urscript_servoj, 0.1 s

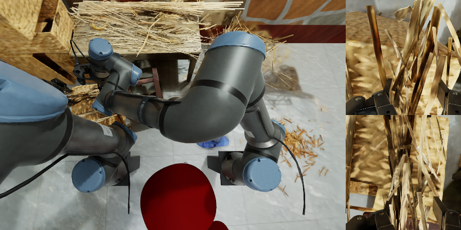R joints -25 -132 -82 -34 105 -42, 400 385 480, -7 42 -90, 95 31 7, 54. L joints -32 -91 -134 -49 80 -53, 352 520 480, 13 -14 -98, 93 35 7, 57. Camera 82 14 1183, 24 -1 -97, 0 -100 1
servoj([-0.4407, -2.3069, -1.4389, -0.5960, 1.8266, -0.7397]) # right
rq_move(97) # right
servoj([-0.5654, -1.5828, -2.3331, -0.8542, 1.3896, -0.9255]) # left
rq_move(90) # left

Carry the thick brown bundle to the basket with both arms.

servoj([-0.4392, -2.3160, -1.4394, -0.5909, 1.8217, -0.7361]) # right
rq_move(212) # right
servoj([-0.5586, -1.5905, -2.3348, -0.8467, 1.3920, -0.9201]) # left
rq_move(205) # left
